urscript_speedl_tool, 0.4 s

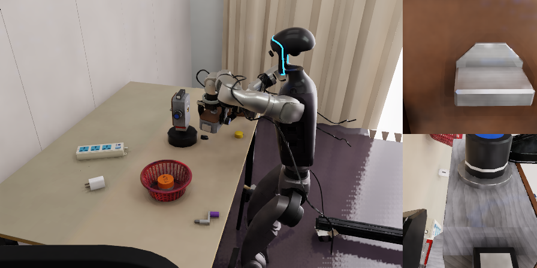R 95 626 1209, -64 11 -76, 3 -99 -16, 69. L 36 620 1155, -2 99 15, 91 8 -41, 74. Camera 756, 0 51 86, 100 0 0

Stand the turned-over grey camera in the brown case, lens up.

speedl(in_tool([-0.001, 0.001, 0.032, 0.00, 0.00, 0.00]), a=5) # right
rq_move(36) # right
speedl(in_tool([0.000, 0.000, 0.000, 0.00, 0.00, 0.00]), a=5) # left
rq_move(152) # left
